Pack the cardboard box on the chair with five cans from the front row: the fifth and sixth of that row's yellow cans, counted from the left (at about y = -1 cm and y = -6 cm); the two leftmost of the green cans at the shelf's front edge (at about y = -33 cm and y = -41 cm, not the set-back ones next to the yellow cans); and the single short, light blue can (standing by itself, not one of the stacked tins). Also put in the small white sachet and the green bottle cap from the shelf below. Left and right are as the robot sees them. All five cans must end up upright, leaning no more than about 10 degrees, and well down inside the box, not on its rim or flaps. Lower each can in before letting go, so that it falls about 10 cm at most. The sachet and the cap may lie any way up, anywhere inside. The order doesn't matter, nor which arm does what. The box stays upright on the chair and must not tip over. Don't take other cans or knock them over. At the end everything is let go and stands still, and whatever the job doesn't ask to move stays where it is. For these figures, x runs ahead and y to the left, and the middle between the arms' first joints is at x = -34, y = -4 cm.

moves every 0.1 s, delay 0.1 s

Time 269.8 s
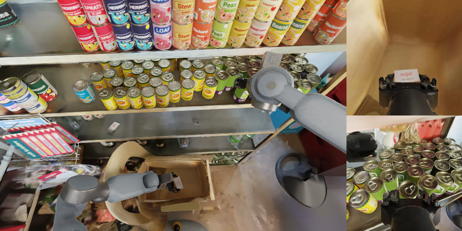C559 R573638371520574564596500470065e623583260 L508792301551585512523500403075e415660267

hold
R499500500500500499478 L500500500500500500514
R500500500500500499478 L500500500500500500512
R500500499500500500484 L500500500500500500509
R501500499500500500492
R500500500500500500492 L500488500
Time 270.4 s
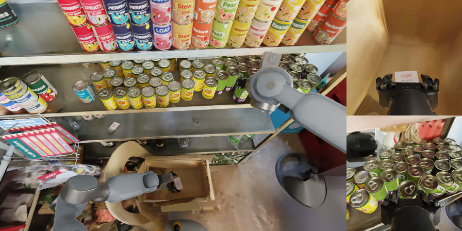C559 R572638371520574564595499470053e622582260 L508792301551585512523500403086e414658267

R500500500500500500492 L500477500
R499489499 L499457502
R499478497 L499445500
R498472487 L496434499e463471491
R498473475 L495431495e461472485
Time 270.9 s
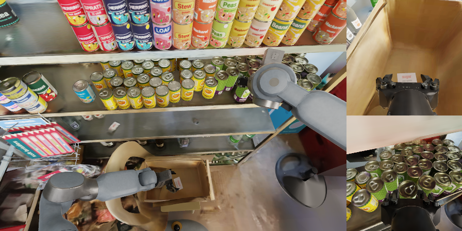C559 R572633368521574563595499470053e624582257 L505772302550586513524500403086e404648266

R496486455 L492429494
R494495443 L492428494
R481516446500491500490 L490428496
R468529456501483499490 L489429496500500499500
R461543470500478499490 L484431500500495498500e470471473
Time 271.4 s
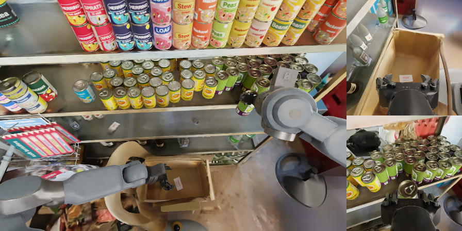C559 R567634345514574566598500480053e631585248 L498738300551585512524500403086e386632257

R456552479499476500490 L480432505501490498500e469474466
R457555481499477500490 L473437511502484497500
R456555480499477500490 L471439516503481496500
R456554478499477500490 L465445520502477497500
R457553478499478499490 L464446523503475497500
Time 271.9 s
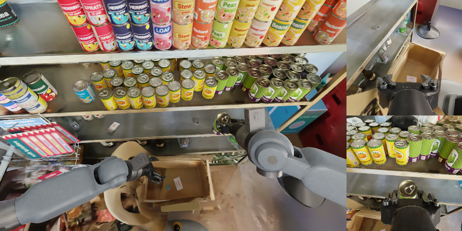C559 R544660336486573567598499522053e634594246 L483707307548583529553499415086e373621239

R457553476498478499490 L461448524504474497500
R456552475498478500490 L460450523504475497500
R457552475499480500490e493519520 L459450523504476497500
R456552474499480500490e489521525 L457450524504477498500
R455551473498480500490 L456451524504478499500
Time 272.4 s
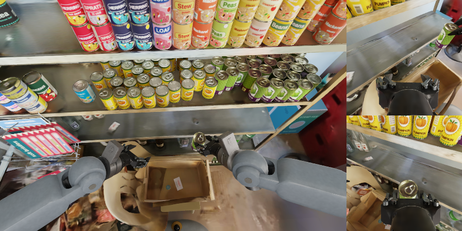C559 R521685324462573556582498557053e631601254 L461683319533578553585499448086e367614223

R458549476499481500490 L454451524505479499500
R458549475499482500490 L453453523505480499500
R458550474499482500490 L451454523505481499500
R462544476499483500490e479529526 L449455523505483499500
R467540479499485499490e480531520 L446456523505484499500
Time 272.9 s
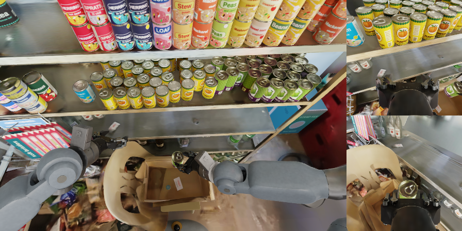C559 R500708311446574540558499582053e621610269 L437660330514573567598500480086e365610215

R476528486499491500490 L445457522505484500500
R483518490500494500490 L444458521505485500500
R492508497 L447461525504487500500
R497503499 L448464528503487500500
L461473537503490501500
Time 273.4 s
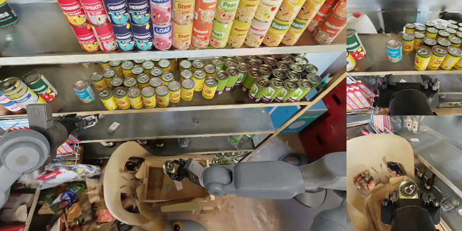C559 R493716307442574534550499587053e616617274 L411640342497568573600500505086e365605213

L473484543502494500500
L486496535
L490500526
L496502512
L498502504
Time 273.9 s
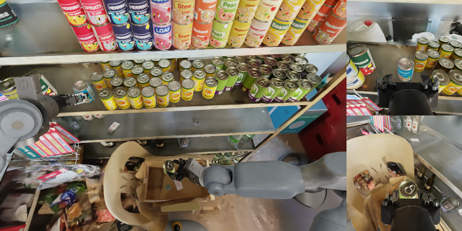C559 R493716307442574534550499587053e615617274 L405635357493566575600500510086e367600222

L499502500
L499502500
L499502499
L499502499
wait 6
R499510500 L500504508500500501492
R497521501 L499508516499500501492
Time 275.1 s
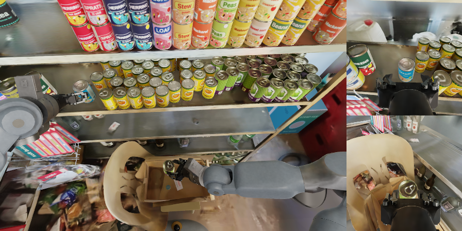C559 R492717307442574534549499587053e614619275 L404636358492566575599500510084e368599224

R497539502 L499511519499500500494
R496549504 L496509519
R497558504499500500490e485541502 L497508516
R497561504e486545498 L498507514e505489510
R499563504 L498505513e505488509
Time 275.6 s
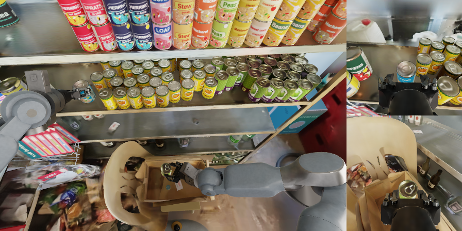C559 R489740308441573533548499587053e607633277 L404641367493567574600500510079e370597229

R498560504 L497503513
R502559503 L498500509
R504559501e485539489 L499501503
R505549501e490535487
R504539501 Le502488499
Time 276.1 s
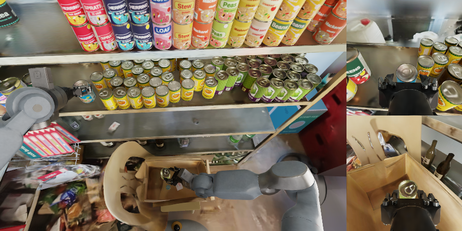C559 R488768308441574533548500587053e599649276 L403642370492567574600500510079e371594232

R502525503 Le503486499
R502518502 L500497501
R502509501
R502504500
hold
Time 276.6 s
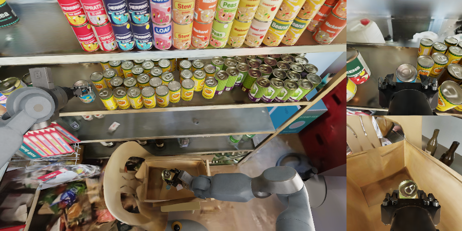C559 R488775310441574534549499587053e596656274 L403642370492567574600501510079e371592231

hold
hold
hold
hold
hold
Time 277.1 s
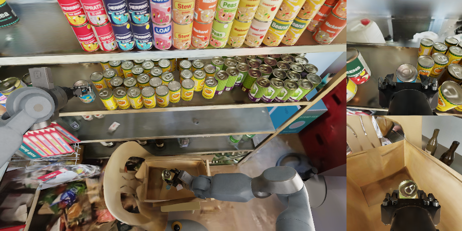C559 R488775309441574534549499587053e596656274 L403642370492567574599500510079e372591231

hold
R500500500499500500514 L500500500500500500474
R500500500499500500514 L500500500500500500474
R500500501500501500512 L500500500500500500481
L500500500500500500492e502490499
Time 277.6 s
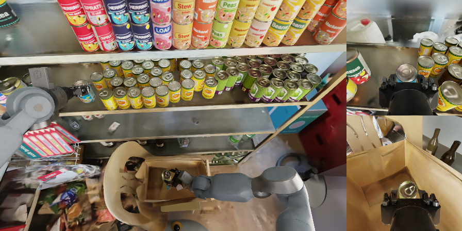C559 R488775309441574533549500587065e597655274 L403642370492567574599500510061e372591231

R502488499 L500500500500500500492e503488499
R504476497 L500500499500500501492
R508455496 L500489498
R510442493 L500478497
R511431490e542470483 L501471485
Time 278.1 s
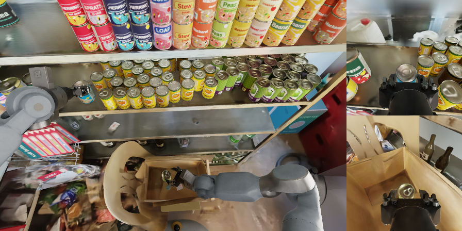C559 R492761308442574534550499587066e605647272 L403639368492568573600501510061e371590228

R511427488e544472476 L501472472e493497474
R512426489 L505485452e487511460
R512425490 L508495439
R513425496500502501500 L517504436500503499490
R514425501500503501500e529475471 L527506439500504499490
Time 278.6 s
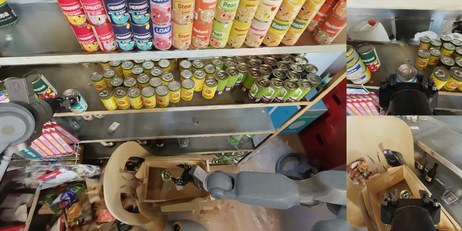C559 R501726304443575534551501586066e623631262 L404633345492567573599501511061e367595215

R514426509501505501500e525479472 L547514458501506500490
R516429514501508501500 L564523476501509500490
R515430521502509501500 L569532483499511500490
R515430525502510500500 L567536484499512500490
R512430527501512500500 L565538485499513500490e503493522
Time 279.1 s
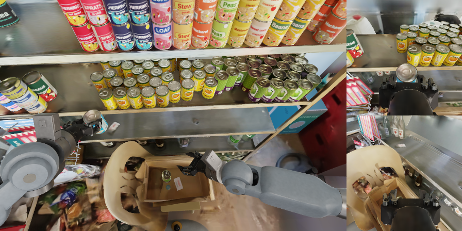C559 R509692313448575542563501577066e631619255 L431644332502566575600501497061e366599211

R508429527501513500500 L564540484499514500490e504495526
R500430528502515500500 L563541484499515499490
R493430527502517500500 L562542483499515500490
R481432526502520500500e463462548 L559545482499515500490
R473434526502523500500e448452555 L559546482499517500490e511503539
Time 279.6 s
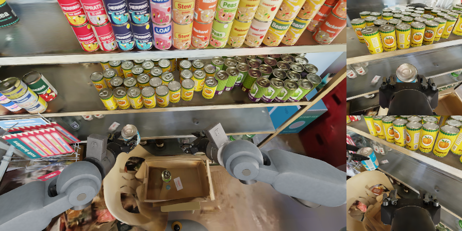C559 R508658325463575555584502554066e622607265 L461663325520566573596502472061e369597227

R465441526502523499500 L556548482498517500490e512511540
R462446529502523499500 L556547483498517499490
R468461538501516500500 L553548484498518499490
R476474546501510500500e458469515 L550550484499518500490
R490489541500507500500e477476504 L548551485499518501490e522524541
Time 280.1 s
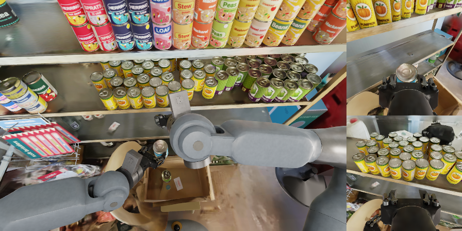C559 R492637341483575564597500525066e596589285 L490686318542566562582501443061e378603248

R494494530500503500500 L549551484498519501490e524529538
R500500516 L548551486499519500490
R501500506 L547550487500519500490
Re500488496 L541549487499517501490
Re500485495 L536545489499516501490e528526525
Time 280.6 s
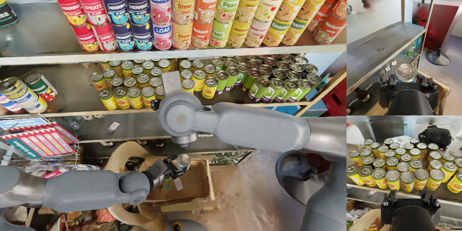C559 R490636348484575564597501523066e591584286 L516710309561566544558500419061e390615265

R501498501 L524532494500512501490e519521514
L514523496500508501490
L507510499500504501490
L501504499
L498501499
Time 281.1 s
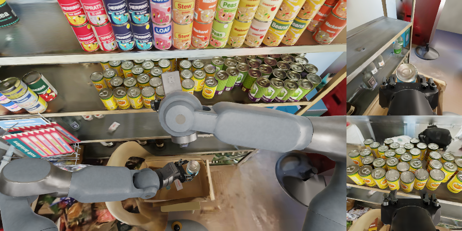C559 R490635348485575565597500523066e591581285 L524720308565567536548500412061e397623271

hold
hold
hold
hold
hold
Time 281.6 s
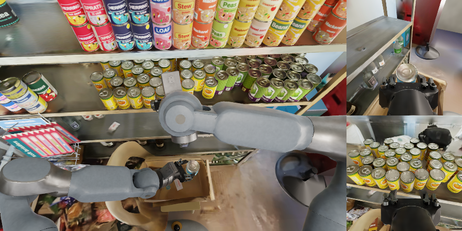C559 R490635348485575565597500523066e591581285 L524720308565567536548501412061e398622272

hold
hold
hold
R498504509501502500488 L502510500
R495507517501504500488 L503520502
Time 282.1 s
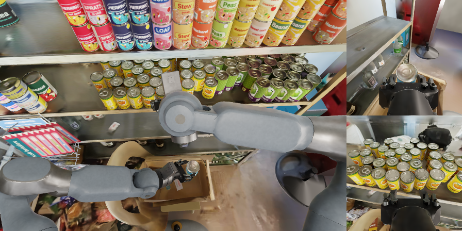C559 R489635350485574566598500522063e590581285 L524720308565567536548500412061e399624272

R495510520501504500491 L503539503
R496510519 L503550505
R498509516 L503559504e514545497
R499508515 L502561506e513549492
R499507514 L501561506
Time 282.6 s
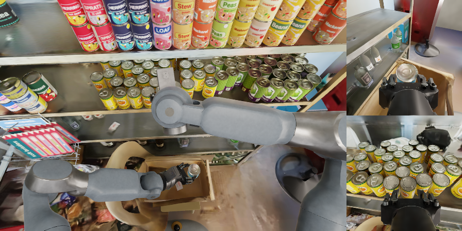C559 R487639358487573567598500518055e585582288 L527744308566567535547500412061e406638273

R499508512e493500502 L501559507
R499506507e495498501 L498559506
R501501503 L495560503e516542484
L495550503e511537483
L495539503
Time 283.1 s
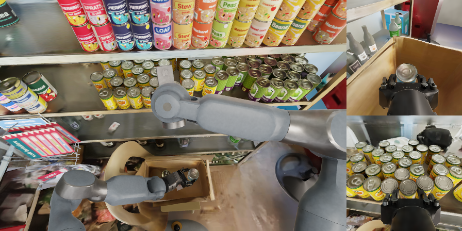C559 R487641361488574567598500518055e584582288 L528771309565567535547500412061e415656269

L498524505
L498518504
L498509502
L498504501
hold
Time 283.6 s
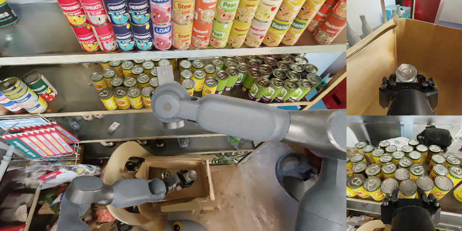C559 R487641361488574567598500518055e584582288 L528778310565567535548500412061e418662267

hold
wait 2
R500500500500500500485 L500500500501500500515
R500500500500500500485 L500500500501500500515
R500500500500500500489 L499501500500500500512
R500500500500500500490
